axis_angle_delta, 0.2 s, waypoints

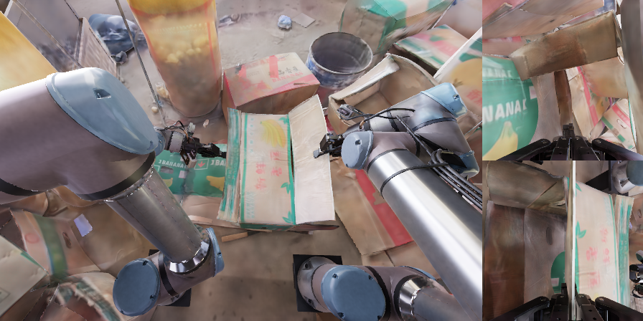R 374 -229 380, 1 58 -82, 3 82 58, 5. L 442 92 219, -4 -90 -44, -17 -43 89, 0. Camera 82 0 945, 42 3 -91, 3 -100 -1

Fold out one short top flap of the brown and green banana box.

right position: 0.0 0.0 0.0; gripper: 0.0
left position: 1.5 -1.2 -1.4; rotation: -0.34 -0.42 0.84 4.6; gripper: 0.0
